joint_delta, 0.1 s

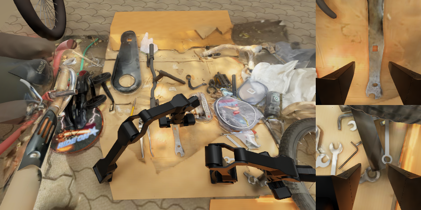R joints -96 59 40 -53 -7 -18, -3 -489 77, 8 -32 -95, -97 -23 0, 40. L joints -55 127 111 -74 -1 -62, 247 -71 61, 1 2 -100, 12 -99 -2, 54. Camera -140 36 896, 53 -1 -85, 1 -100 2

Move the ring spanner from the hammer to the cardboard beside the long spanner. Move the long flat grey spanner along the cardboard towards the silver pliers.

R420531521503491460499 L497531543487500498499
